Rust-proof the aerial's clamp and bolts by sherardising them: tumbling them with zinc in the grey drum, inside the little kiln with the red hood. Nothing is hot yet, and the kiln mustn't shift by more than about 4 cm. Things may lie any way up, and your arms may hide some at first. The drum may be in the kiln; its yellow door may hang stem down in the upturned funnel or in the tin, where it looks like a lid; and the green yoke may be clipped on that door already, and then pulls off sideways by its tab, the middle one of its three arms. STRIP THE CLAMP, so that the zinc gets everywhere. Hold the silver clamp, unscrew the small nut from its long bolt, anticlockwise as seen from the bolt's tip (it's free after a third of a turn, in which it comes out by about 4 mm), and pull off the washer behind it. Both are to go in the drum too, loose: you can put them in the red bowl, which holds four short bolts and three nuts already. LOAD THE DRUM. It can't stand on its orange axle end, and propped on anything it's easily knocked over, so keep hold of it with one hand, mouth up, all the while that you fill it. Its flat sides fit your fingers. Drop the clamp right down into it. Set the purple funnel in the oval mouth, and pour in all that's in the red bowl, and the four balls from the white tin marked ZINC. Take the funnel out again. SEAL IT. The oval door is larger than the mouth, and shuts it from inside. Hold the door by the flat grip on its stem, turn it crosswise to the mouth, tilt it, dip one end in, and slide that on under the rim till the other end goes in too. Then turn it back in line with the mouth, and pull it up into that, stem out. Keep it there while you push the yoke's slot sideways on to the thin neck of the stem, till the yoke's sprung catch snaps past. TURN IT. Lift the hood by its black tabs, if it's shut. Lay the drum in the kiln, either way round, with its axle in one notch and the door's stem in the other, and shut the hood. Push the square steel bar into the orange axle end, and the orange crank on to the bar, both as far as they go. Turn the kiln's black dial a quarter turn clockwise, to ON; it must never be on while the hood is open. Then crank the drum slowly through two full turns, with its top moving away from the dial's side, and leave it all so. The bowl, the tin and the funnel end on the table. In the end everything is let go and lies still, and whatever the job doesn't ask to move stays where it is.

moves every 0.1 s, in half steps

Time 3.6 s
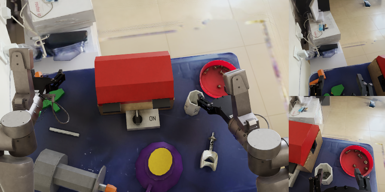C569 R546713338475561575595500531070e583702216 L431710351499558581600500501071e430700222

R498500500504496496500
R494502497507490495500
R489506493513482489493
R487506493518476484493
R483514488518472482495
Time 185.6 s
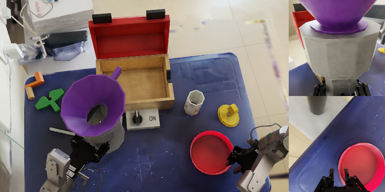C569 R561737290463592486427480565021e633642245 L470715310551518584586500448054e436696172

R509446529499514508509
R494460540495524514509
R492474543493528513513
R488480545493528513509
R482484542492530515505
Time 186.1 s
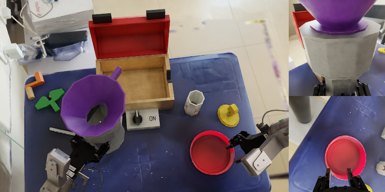C569 R559729299450586490446477581037e634640243 L470715310551518584586500448054e436696172

R482484544492530517500
R482488542492530517500
R484490543492530515500
R489496525495516510517
R497498512500506504517
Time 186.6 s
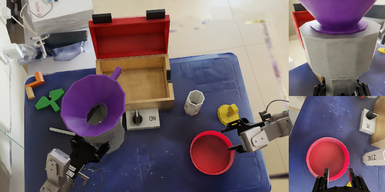C569 R556726307438579498468477592048e634642245 L470715310551518584586500448054e436696172

R488496521495516508510
R482494536492528515500
R482498542492530517500
R484502541490530515500
R485504529493522511510
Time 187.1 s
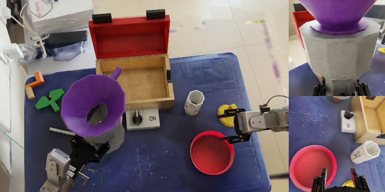C569 R551725316430570509493481598055e633643246 L470715310551518584586500448054e436696172

R490504519495514510510
R488504521493516511510
R487506529493522511506
R483510532493526513500
R480512536490528517500
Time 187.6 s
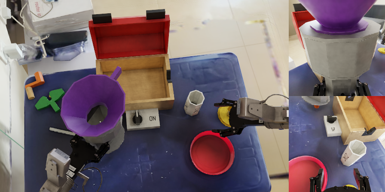C569 R548726324424562520515487598067e632646248 L470715310551518584586500448054e436696172

R483516532490528515500
R487516529491524511500
R488514521493518511500
R493508511497508506500e496518500
R493508507498506504500
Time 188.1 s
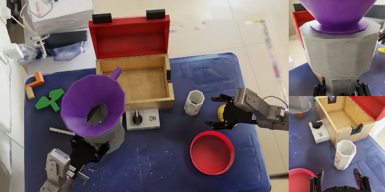C569 R545729330423557529532494595067e630650249 L470715310551518584586500448054e436696172

R493506513495510506500
R493508513495510506500
R492504515497510506500
R492504515497510508500
R492504515497510508500
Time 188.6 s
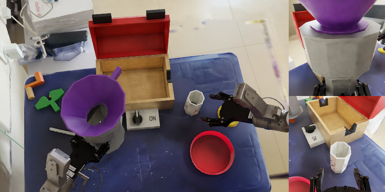C569 R544730333423554535540499591067e629652250 L470715310551518584586500448054e436696172

R495502510498506504500
R496500504
R498498504
R498498504
R498498504
R498498504
R498498504
hold
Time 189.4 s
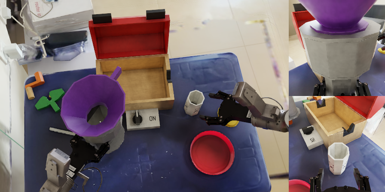C569 R544731334423553535542500591067e629653250 L470715310551518584586500448054e436696172

hold
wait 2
R494502501502502500500
R487506505
R473514505
R471520509
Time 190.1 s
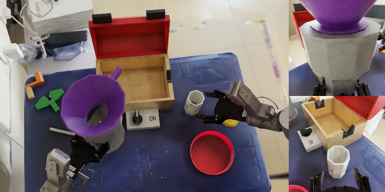C569 R540732335423553537543499590067e627655252 L470715310551518584586500448054e436696172

R475518510
R487512505
R490510503
R489512505
R487512505
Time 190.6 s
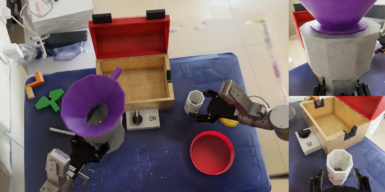C569 R536735337423553537543500590067e625658254 L470715310551518584586500448054e436696172

R489510505
R490510503
R490510503
R492508503
R496504502500502498462
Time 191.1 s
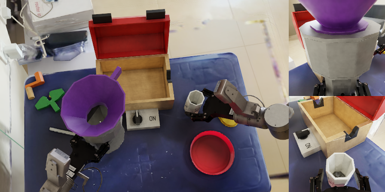C569 R534737338424553537543499590061e623660256 L470715310551518584586500448054e436696172

R500502500500502498462
R498500496500498500475
R500502498500498500485
R502502498500500500485
R500502498500500500485
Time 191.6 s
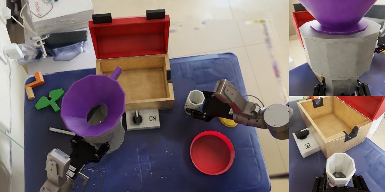C569 R534737338424553537543499590046e623660256 L470715310551518584586500448054e435696172

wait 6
R502490498 L506500497500504500490
R502478500 L511500491500510498490
R494450501504496498490 L524498484502516498490
R486428501508490499490 L530500481502520500490
R486428503510490499490 L532500481500518500490
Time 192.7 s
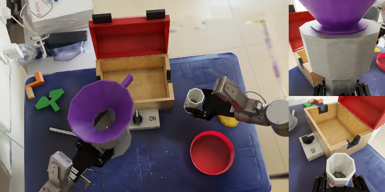C569 R532728337423553535539497592046e625656255 L475715306561517578579500439054e432695173

R485432505510490499490 L530500483502518500490
R480428500510486499490 L532500481502520498490
R476420502514484497490 L532502479500520498490
R485446505510490499490 L519502488500512500490
R486446503510490499490 L506500497
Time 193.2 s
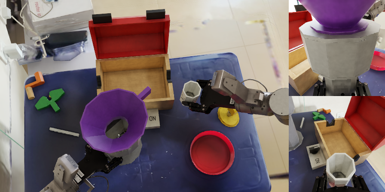C569 R527714336420552530529489595046e627652255 L482715302571516569569500428054e429695175

R480438498510486497490
R474420499514484497490
R484446502510490499490
R484448502510488499490e498502504
R478438498512482497490e495502508
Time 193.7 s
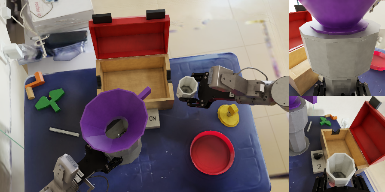C569 R523700335418553524516480597046e627650256 L482715302571516569569500428054e429695175

R468422499516480500490
R480450500510488499490
R478450500510488499490
R470440495514482497490
R466428497516480498490
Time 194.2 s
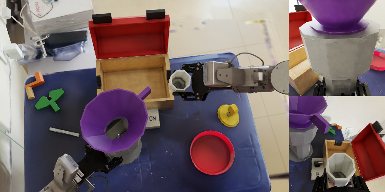C569 R516687333417553517500470596046e624649261 L482715302571516569569500428054e429695175

R466428497516478498490
R464428496518476498490
R472438501516482498490
R470440499516480498490
R464436496519476496490
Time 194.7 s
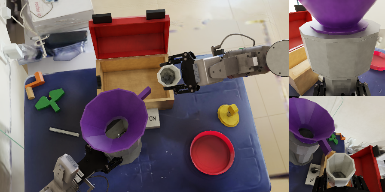C569 R509673331416555507480458589046e619647268 L482715302571516569569500428054e429695175

R470448499514482499490
R468448499516480500490e471498531
R462446496520474496490
R452438493522470496490
R454444493522470496490
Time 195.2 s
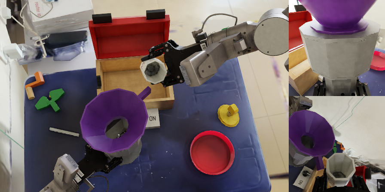C569 R499661329418557496459446574046e610644278 L482715302571516569569500428054e429695175

R454452493522470496490
R454460493522472496490
R454470493520472496490e454456534
R455476491521470494490e453450531
R456482494523470492490
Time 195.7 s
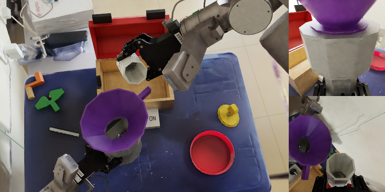C569 R488654327424563486439437548046e598636287 L482715302571516569569500428054e429695175

R454484493523470494490
R455494491521470494490
R455500491521470494490e448454519
R455506491521470494490e450450515
R458512496521472492490
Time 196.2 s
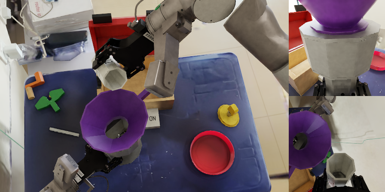C569 R477655324432570478426434516046e584628292 L482715302571516569569500428054e429695175

R458518494519474494490
R465524492517478496490
R473520493512482497490e468468503
R478516496508486499490e474462499
R488514503511490495490
